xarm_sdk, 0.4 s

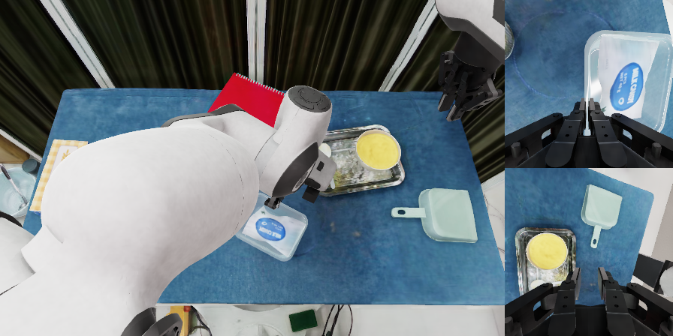R 560 -298 325, -27 -9 -96, -91 -29 28, 22. L 420 3 102, -20 8 -98, -90 37 21, 3. Camera 181 35 842, 39 4 -92, 10 -100 0
right.set_servo_cartesian([560.3, -297.6, 325.5, 163.6, -0.2, -72.3])
right.set_gripper_position(220)
left.set_servo_cartesian([419.5, 2.8, 101.7, 167.6, -0.3, -112.4])
left.set_gripper_position(28)

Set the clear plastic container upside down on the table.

right.set_gripper_position(219)
left.set_servo_cartesian([409.4, 5.6, 110.8, 166.8, -0.3, -112.7])
left.set_gripper_position(0)
